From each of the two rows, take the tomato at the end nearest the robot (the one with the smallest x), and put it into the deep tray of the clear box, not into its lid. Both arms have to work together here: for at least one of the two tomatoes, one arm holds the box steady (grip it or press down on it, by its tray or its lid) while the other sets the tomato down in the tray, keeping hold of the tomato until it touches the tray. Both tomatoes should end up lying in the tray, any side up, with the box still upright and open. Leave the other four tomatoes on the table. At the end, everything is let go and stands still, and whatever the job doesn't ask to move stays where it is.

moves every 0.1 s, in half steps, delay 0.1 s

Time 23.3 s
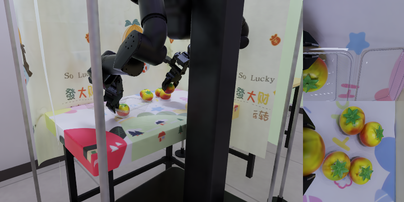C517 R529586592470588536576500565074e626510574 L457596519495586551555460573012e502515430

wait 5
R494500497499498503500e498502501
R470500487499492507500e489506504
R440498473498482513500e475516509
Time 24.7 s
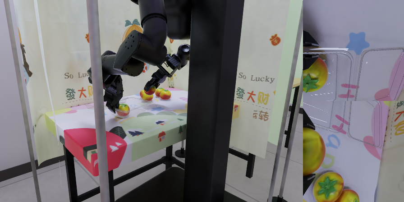C517 R495583572438578511539519590074e610517580 L457596519495586551555460573012e502515430

R393476387504430520500e400508545
R416482391508428514500e396500547
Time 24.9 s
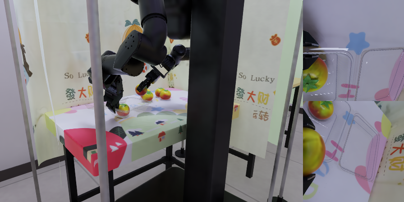C517 R483581560431572494514521597074e600518584 L457596519495586551555460573012e502515430

R438492399514426508500e395490546
R461502419516428505500e398480546
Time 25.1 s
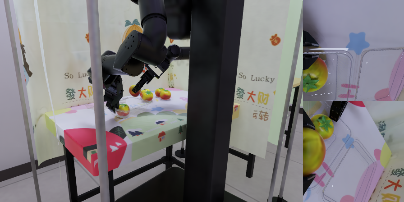C517 R477580551431570481493520598074e593518588 L457596519495586551555460573012e502515430

R484516441520430498500e402470546
R499526469526436493500e408464541
